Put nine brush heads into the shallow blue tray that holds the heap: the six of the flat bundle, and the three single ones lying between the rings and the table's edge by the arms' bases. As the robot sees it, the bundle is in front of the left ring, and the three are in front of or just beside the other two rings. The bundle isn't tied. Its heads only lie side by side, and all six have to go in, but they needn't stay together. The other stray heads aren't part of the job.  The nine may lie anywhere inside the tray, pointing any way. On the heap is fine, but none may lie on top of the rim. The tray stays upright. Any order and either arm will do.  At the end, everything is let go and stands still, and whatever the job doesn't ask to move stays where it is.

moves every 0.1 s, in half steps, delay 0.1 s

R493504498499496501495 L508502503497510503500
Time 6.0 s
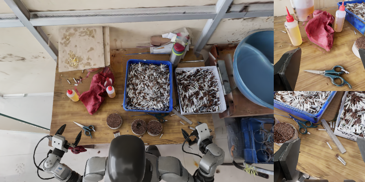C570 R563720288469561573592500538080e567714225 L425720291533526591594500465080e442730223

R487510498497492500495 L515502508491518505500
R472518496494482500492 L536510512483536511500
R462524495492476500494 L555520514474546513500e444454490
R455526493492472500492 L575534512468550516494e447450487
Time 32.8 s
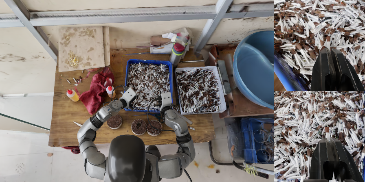C570 R530739332481556581598506519004e560725260 L503741339562555556566501425003e441718280

R501492507 L505466517509498492500
R501492507 L505466517509498492500
R501492507 L507466516509498492500
R501490507 L505466517509498492500
R501492507 L505466517509498492500
R501494504 L507466516509498492500
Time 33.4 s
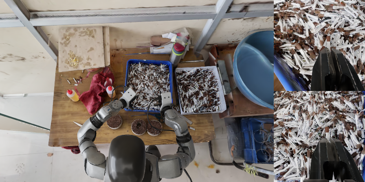C570 R530738332481555581598506519004e560724260 L503741339562555556566501425003e441719280

R501496504 L507466516509498492500
R501496504 L505466517509498492500
R501494504 L507466516509500492500
R501494504 L507466516509500492500
R501494504 L505466517509498492500
R500496503 L505466517509498492500
R500496503 L505466517509498492500
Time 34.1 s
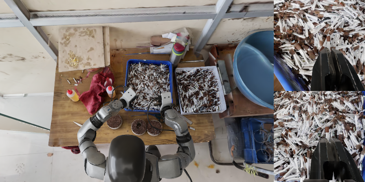C570 R530738332481555581598505519004e560724260 L503741339562555556566501425003e441719280

R500496503 L505468517509498492500
R500496503 L505466517509498492500
R500496503501500501514 L505466517510498493514
R500496503501500501514 L505466517509498495514
R500496503501500501509 L505466517507498493509
R501496504 L505466517507498493500
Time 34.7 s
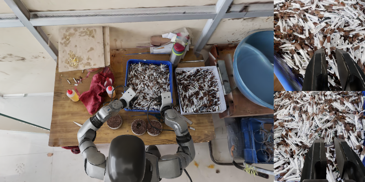C570 R530738333481555581598505519016e560724260 L503741339562555556566501425016e441719280

R501496504 L507466519509498492500
R503496503 L507464519509498492500
R503494503 L508464517510500490500
R501478501 L502446514510500490500
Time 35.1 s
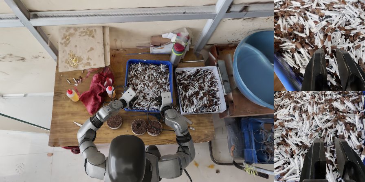C570 R530738333481555581598506519016e560724261 L502742339561556556567501425016e441718280

R500460500504498502500 L497430511512502492500
R502436496510494502500 L494406511512502489500
R504422493513494502500 L500388511515504483500
R509432492513494502500 L500400511513502485500
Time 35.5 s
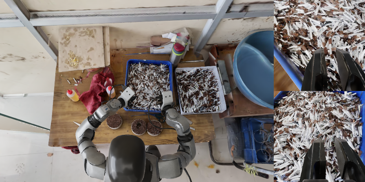C570 R530732333480552583598506520016e561723262 L501735339563554556565502424016e440716281

R509448492511494503500 L498416510512500486500
R507472496508496503500 L503438511510500488500
R504486499 L504450513510500490500
R503494500 L504456513510498490500
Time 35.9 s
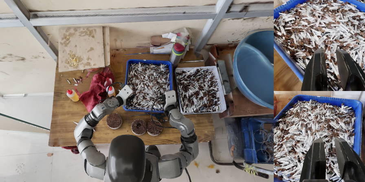C570 R531724331477547585597506523016e563721262 L500728338565551556565502424016e439714282

R504494502 L504458513510498490500
R504496502 L504460513510498490500
R504496502 L504462513509500492500
R504496502 L504462513509500492500
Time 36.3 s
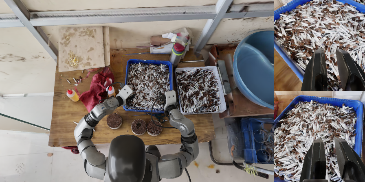C570 R531724331476547585597506524016e563721262 L500727338565551556565502424016e439714282

R504496502 L504462513509498492500
R503496500 L504462516509498492500
R503496500 L505462514509498492500
R504496502 L505462514509500492500
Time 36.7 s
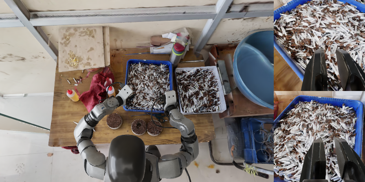C570 R531724331476547585597506524016e563721262 L500727338565551556565502424016e439714282

R504496502 L505462514509500492500
R504496502 L505462514509500492500
R504498502 L504464513509498492500
R504498502 L504464513509498492500
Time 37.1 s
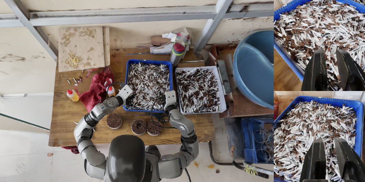C570 R531724331476547585597506524016e563721262 L500727338565551556565502424016e439713282

R504496502 L504464513509498492500
R504496502 L504464513509498492500
R504498502 L505464511509498492500
R504498502 L505464511509500492500
R504498502 L505464511509500492500
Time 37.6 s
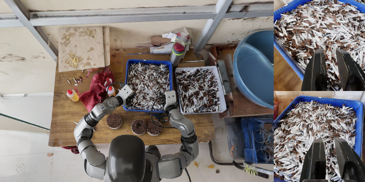C570 R531724331476547585597506524016e563721262 L500727339564551557565502424016e439713282

R504498502 L507464513507500490500
R504498502 L505464514509498492500
R503498500 L505464514509498492500
L505464514510498490500
R503498500 L507464513510500490500
R504498502 L507462513509500492500
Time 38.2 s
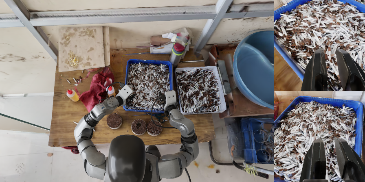C570 R531724331476547585597506524016e563721262 L500727338565551556565502424016e439713282

R504498502 L505462511509500492500
R504498502 L504464513509498492500
L504464513509498492500
L504464513509498492500
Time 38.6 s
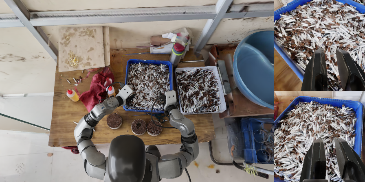C570 R531723331476546585597506524016e563721262 L500727338565551556565502424016e439713282

L504464513509498492500
L505464511509500492500
L505464511509500492500
L505464511509500492500
L504464513509498492500
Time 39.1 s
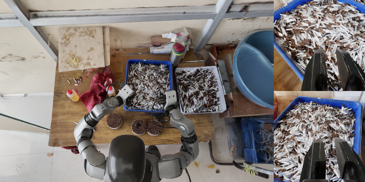C570 R531723332476546585597506524016e564721262 L500727338565551556565502424016e439713282

done
